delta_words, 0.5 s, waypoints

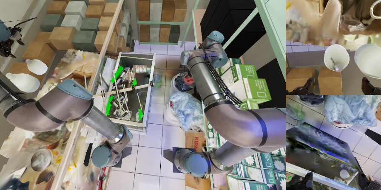R 265 780 499, -36 92 -13, 31 -1 -95, 86. L -730 522 501, -31 95 7, -16 2 -99, 87. Camera 1226, -3 92 39, 100 4 0

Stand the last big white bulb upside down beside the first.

R right 0 tipaway 0 open 1 L right 9 up 26 near 2 close 1
